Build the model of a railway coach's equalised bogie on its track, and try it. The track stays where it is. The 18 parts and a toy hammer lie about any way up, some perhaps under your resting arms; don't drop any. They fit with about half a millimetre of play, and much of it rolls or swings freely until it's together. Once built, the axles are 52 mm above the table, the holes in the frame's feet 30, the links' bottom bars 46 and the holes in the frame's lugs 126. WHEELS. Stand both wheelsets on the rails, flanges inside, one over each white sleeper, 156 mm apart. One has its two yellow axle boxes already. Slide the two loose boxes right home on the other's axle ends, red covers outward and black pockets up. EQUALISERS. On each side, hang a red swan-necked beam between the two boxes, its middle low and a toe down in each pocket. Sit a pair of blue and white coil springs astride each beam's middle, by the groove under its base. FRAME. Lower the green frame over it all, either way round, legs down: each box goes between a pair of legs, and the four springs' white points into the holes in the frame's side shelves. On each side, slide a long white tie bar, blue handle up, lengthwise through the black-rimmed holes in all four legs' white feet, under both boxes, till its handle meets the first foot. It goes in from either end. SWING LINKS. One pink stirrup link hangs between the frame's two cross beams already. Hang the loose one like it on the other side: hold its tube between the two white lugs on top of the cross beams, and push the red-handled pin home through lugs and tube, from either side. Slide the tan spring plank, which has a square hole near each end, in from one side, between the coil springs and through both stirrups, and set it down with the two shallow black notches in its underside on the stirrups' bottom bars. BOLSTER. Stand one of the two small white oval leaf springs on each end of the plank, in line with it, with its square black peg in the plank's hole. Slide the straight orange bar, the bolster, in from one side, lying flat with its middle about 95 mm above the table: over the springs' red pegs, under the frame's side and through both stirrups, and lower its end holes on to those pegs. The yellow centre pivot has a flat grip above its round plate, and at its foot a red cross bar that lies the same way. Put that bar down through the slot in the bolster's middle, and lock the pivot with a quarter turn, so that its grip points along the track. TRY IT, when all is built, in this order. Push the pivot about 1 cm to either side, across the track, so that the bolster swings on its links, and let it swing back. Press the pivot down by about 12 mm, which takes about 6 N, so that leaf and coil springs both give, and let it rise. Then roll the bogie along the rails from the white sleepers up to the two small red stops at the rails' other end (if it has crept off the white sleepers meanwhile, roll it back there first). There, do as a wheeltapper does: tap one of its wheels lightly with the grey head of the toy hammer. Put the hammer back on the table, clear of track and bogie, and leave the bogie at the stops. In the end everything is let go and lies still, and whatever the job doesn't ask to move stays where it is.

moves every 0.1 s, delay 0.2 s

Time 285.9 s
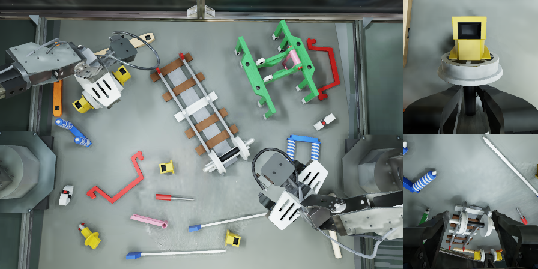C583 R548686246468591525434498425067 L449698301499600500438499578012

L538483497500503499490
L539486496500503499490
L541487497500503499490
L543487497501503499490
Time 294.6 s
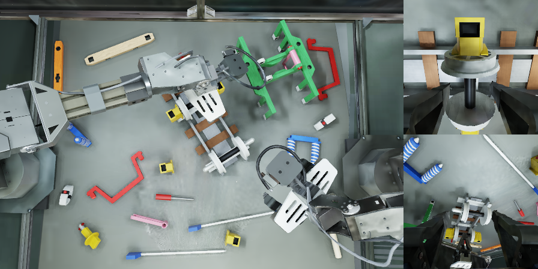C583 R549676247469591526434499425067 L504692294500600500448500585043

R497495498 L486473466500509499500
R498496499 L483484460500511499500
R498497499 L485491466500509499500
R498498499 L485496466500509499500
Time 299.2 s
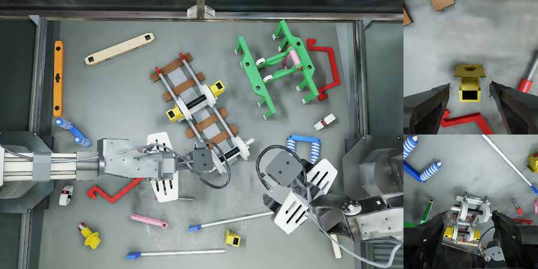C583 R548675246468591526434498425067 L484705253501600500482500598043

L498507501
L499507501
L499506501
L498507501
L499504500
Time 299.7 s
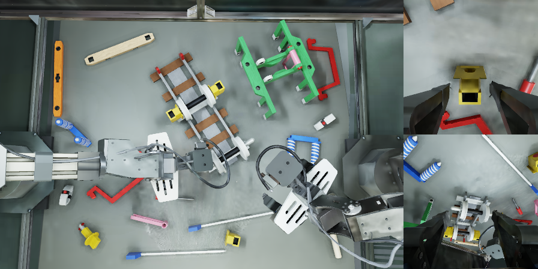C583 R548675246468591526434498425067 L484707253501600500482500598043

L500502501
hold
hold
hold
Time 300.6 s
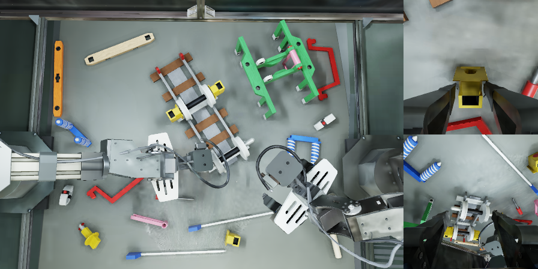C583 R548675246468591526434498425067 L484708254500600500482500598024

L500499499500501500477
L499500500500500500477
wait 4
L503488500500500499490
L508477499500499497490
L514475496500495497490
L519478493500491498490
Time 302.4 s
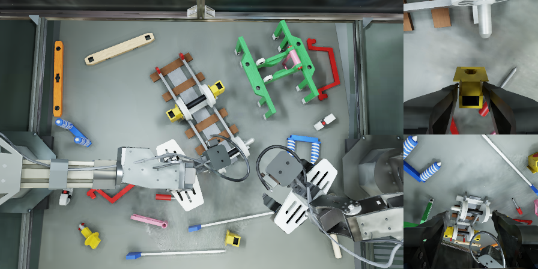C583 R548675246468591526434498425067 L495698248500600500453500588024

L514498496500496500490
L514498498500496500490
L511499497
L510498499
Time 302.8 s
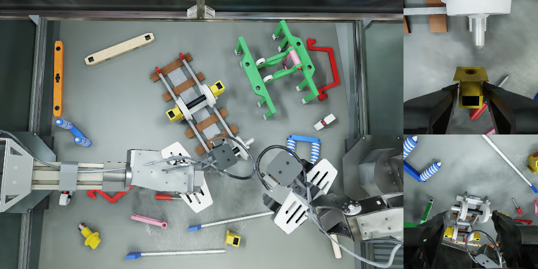C583 R548675246468591526434498425067 L498698247498600500449499586024

L511498501
L511498503500499499490
L510498503
L507498502
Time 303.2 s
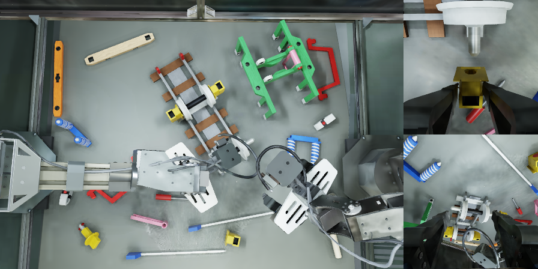C583 R548675246468591526434498425067 L500698247498600500448499585024

L505498502
L506497502
L505498502
L505498501
L504498502
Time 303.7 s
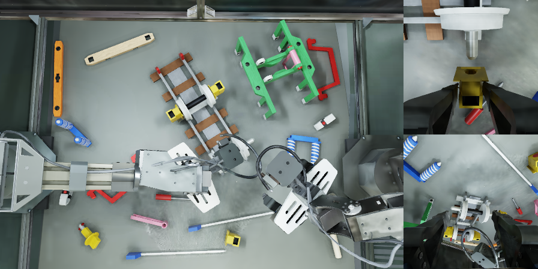C583 R548675246468591526434498425067 L501698247499600500448499585024

L502499501
hold
hold
hold
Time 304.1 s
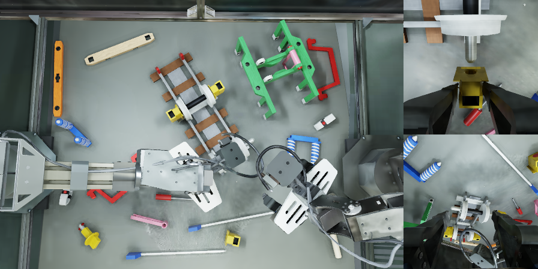C583 R548675246468591526434498425067 L502698248499600500448499585024

L501499501
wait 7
L502501502
L503501502
L504500503
L504500503
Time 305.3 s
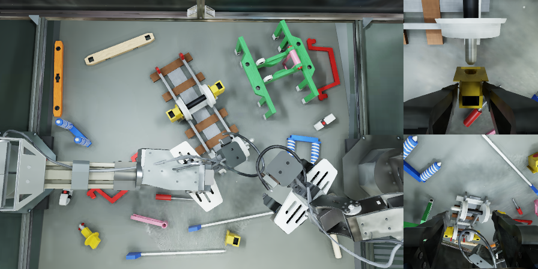C583 R548675246468591526434498425067 L503698248499600500447499585024

L503500502
L502500501
hold
L502500501
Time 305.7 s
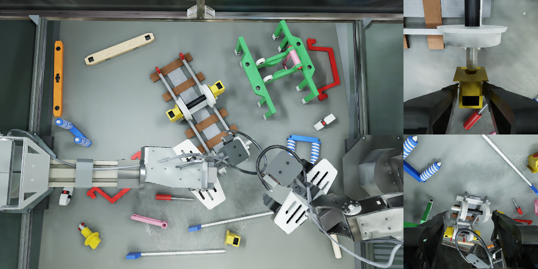C583 R548675246468591526434498425067 L504698249499600500447499585024

hold
L501500501
L501500501
L501500501
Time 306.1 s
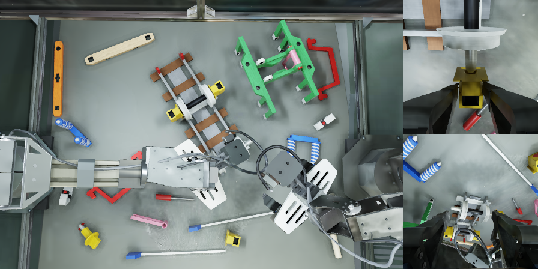C583 R548675246468591526434498425067 L504698249499600500447499584024

hold
L501499501
L501499501
L501499502
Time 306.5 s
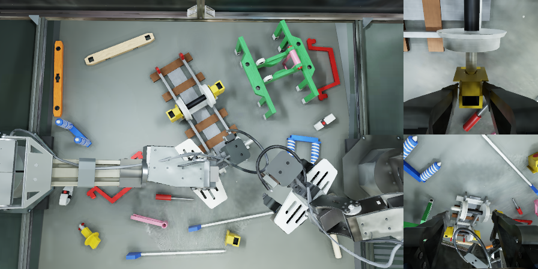C583 R548675246468591526434498425067 L505698249499600500447499584024

L502500502
L502500501
L504500502
L505499503
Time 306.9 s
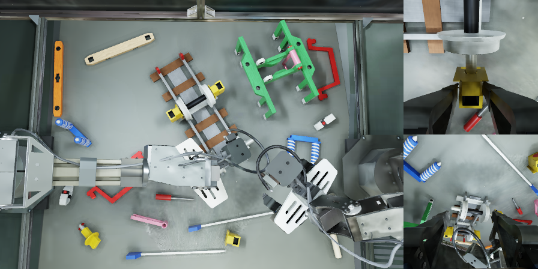C583 R548675246468591526434498425067 L505698250499600500447499585024

L506499504
L507499504
L506500504
L506500503
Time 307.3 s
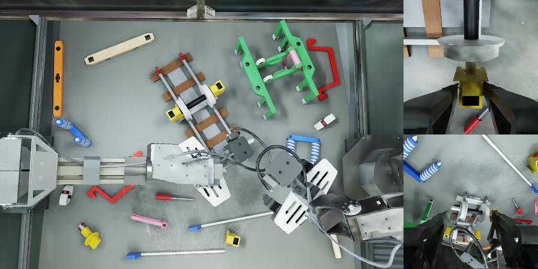C583 R548675246468591525434498425067 L507698251499600500447499585024

L506500503
L505499503
L506499503
L506499504
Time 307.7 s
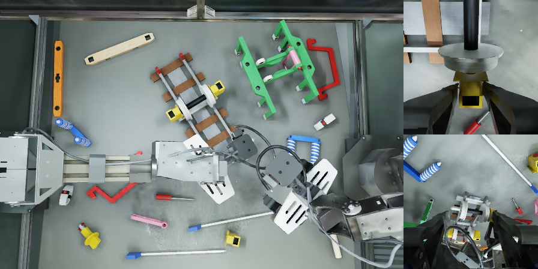C583 R548675246468591525434498425067 L509698252499600500447499585024

L504499501
L502499501
hold
hold
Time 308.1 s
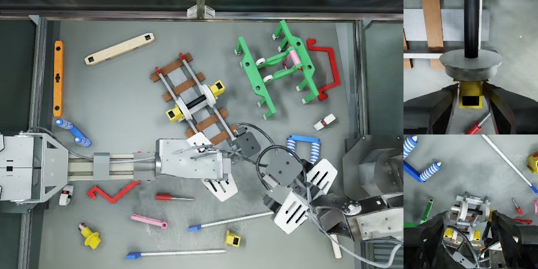C583 R548675246468591525434498425067 L510698253499600500447499585024

hold
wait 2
R500500500500500500476 L501500500500500499520
R500500500500500500476 L500500500500500499520
R501500500500500500487 L500500500500500499517
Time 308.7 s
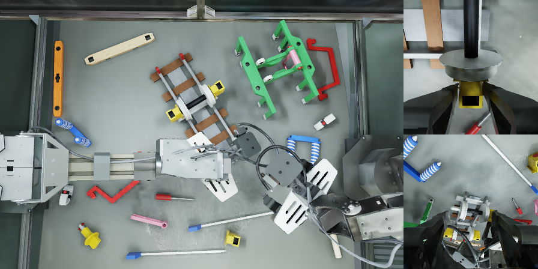C583 R548675246468591525434498425051 L510698253499600500447499585033

hold
L498499499
L498500500
L498500500
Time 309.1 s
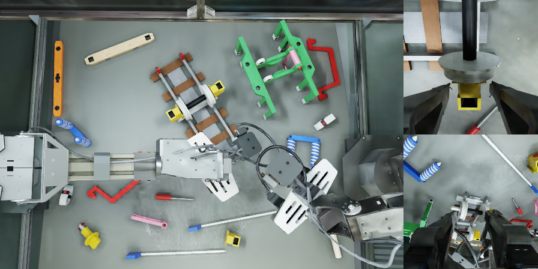C583 R548675246468591525434498425044 L511698253500600500447500585043

hold
hold
L501488499500500499500
L502478500500499497500
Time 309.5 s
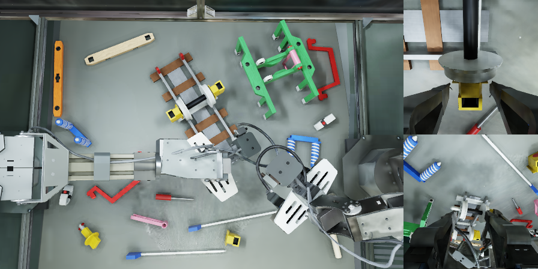C583 R548675246468591525434498425044 L510699253499600500447500585043

R499503496500498498500 L498468500500500498500
R496506491500496496500 L496463500
R493508484499494494500 L483470500500500501500
R488505477497493494500 L471479499500500503500
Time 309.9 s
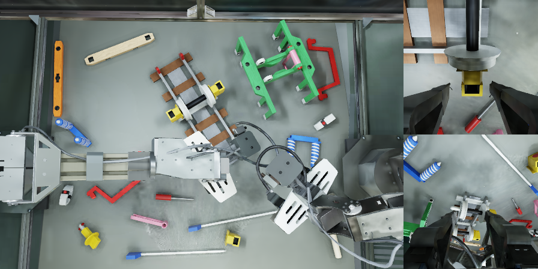C583 R548676245470592525436500423044 L508690253500600500447500585043

R489504479497494495500 L469489499500500504500
R487505477496493494500 L465494499500500504500
R485508473496491493500 L462496499500500505500
R485509471496491493500 L461496499500500504500
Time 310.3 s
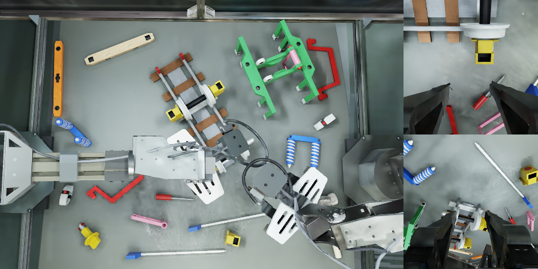C583 R545678239475595520441502419044 L498685252496600500447498585043

R484511468495490493500 L460497499500500505500
R484514467495489492500 L459498498500500505500
R484514469495490492500 L462499498500500505500
R485515470495491492500 L467500499500500505500
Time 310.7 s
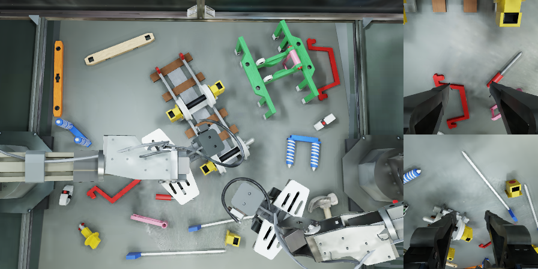C583 R540683230482597513452503412044 L485683252491600500447496585043

R486515472496492493500 L474502499500500505500
R487514475496493495500 L479503498500500504500
R490509481497495496500 L485503499500500504500
R491507484497496497500 L489502499
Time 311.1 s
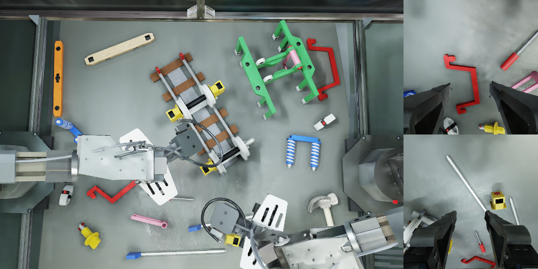C583 R536690221491599508463504407044 L474682252487599500447494585043

R491505485497496498500 L491502499
R492504486497496499500 L492503499
R493502487497497500500 L493503499
R494501489497497500500 L494504499
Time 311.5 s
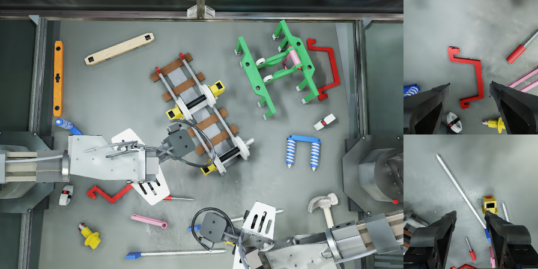C583 R534692218494600505467503406044 L471682252486599500447493585043

R495500492 L497503499
R495500492 L498504499
R495500492498499500500 L499503499
R494500491 L499504499
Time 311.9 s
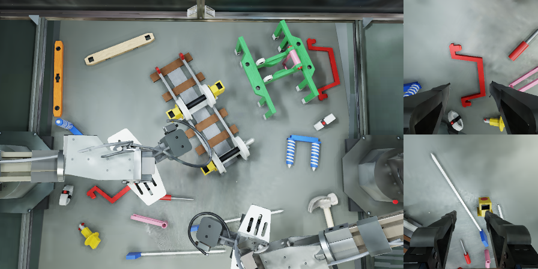C583 R533694216495600504468502405044 L470682252486599500447493585043

R495501491499498500500 L499503499
R496500492 L500504499
R497498493 L500504499
R497497495 L500504500
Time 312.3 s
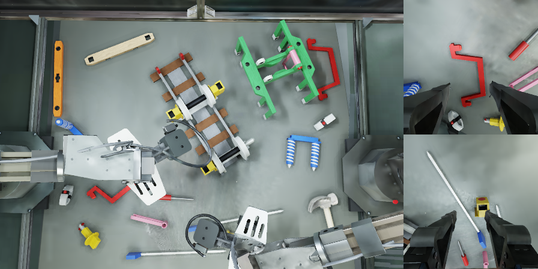C583 R532695215496600504469502405044 L470682252486599500447493585043

R497496496 L499502500
R497496495 L500502500
R497496495
R498498497
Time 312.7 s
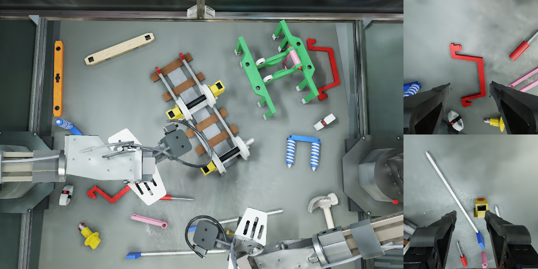C583 R532695214496600503470502405044 L470682252486599500447493585043

R499498498
hold
hold
hold
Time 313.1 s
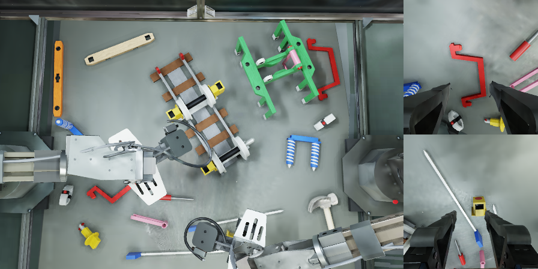C583 R531694213495600502471501404044 L470683252485599500448492585043

hold
R498506497499498499500
R496513493498497498500
R495519492498497497500
R496521492499497498500
R496519493499498498500
R497514495
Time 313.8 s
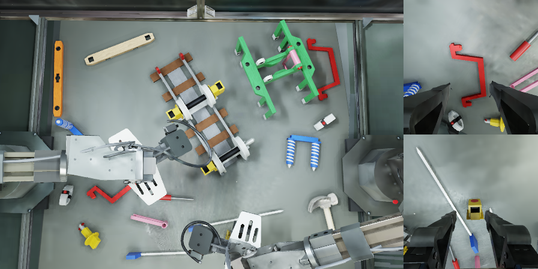C583 R530700211498600501474500403044 L470683252485599500448492585044

R498511497
R499510498
R500509499
R500508500
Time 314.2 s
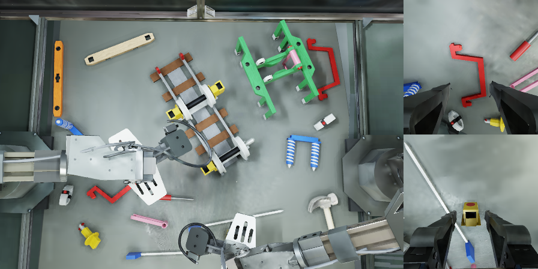C583 R529704210499600500475500403044 L470683252485599500448492585044

R501509500500499499500
R503508501
R503507501
R503507501
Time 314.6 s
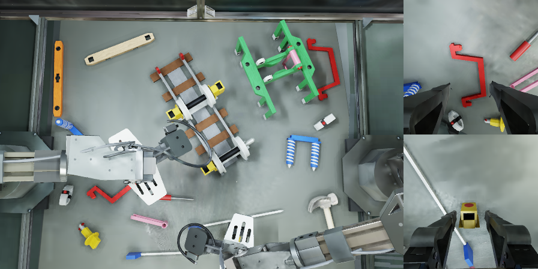C583 R529706209499600500476499403044 L470683252485599500448492585044

R503508501
R504507502
R504505502
R504504502
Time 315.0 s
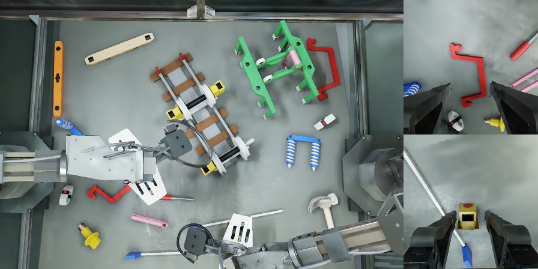C583 R528707209498600499476499403044 L470683252485599500448492585044

R505504502
R505504502
R503503501
R502502501
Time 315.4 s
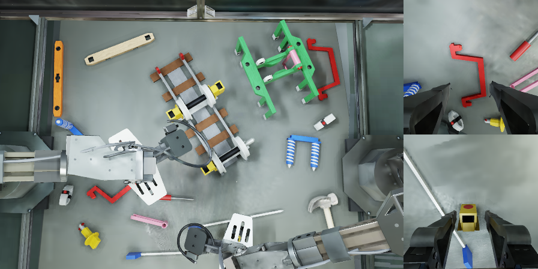C583 R529708209499600500476499403044 L470683252485599500448492585044

R501501501
hold
hold
hold
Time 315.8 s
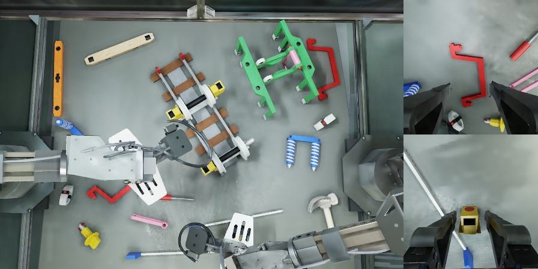C583 R529708209500600500476500403044 L470683252485599500448492585044

R500500501500500500460
R500500500500500500460
R500500500500500500470
R500500501500500500476
R500500501500500500476
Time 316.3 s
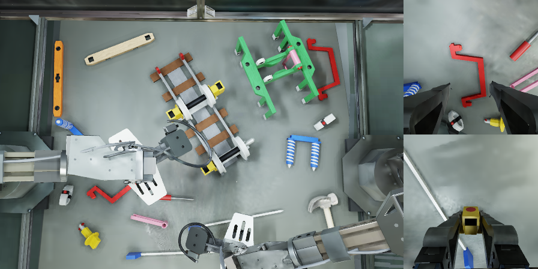C583 R529708210500600500476500403024 L470683252485599500448492585044

R500500500500500500476
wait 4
R497488499499500502490
R495477497499500503490
R507475505
R516475512499499502490
R524482521499495502490
R526487528500493501490
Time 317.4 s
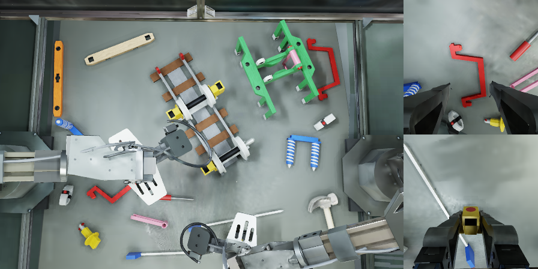C583 R532703211499600500477499403024 L470683252485599500448492585044

R520490525500494502490
R517492528500493502490
R517493532500491502490
R516493534500491501490
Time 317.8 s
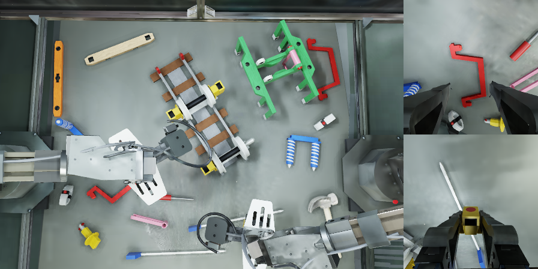C583 R542700221499600500489500401024 L470683252485599500448492585044

R514494537500490501490
R513494538500489501490
R513495537500490501490
R512495538500490501490
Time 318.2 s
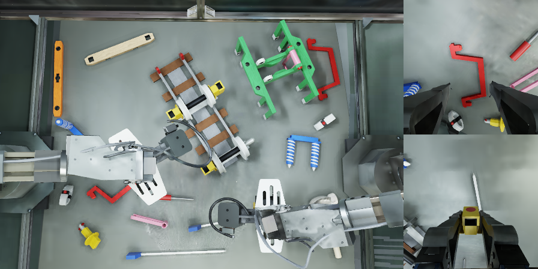C583 R547699232499600500502500400024 L470683252485599500448492585044

R513495539500489501490
R512495539500489501490
R511495538500489500490
R510495538500489500490
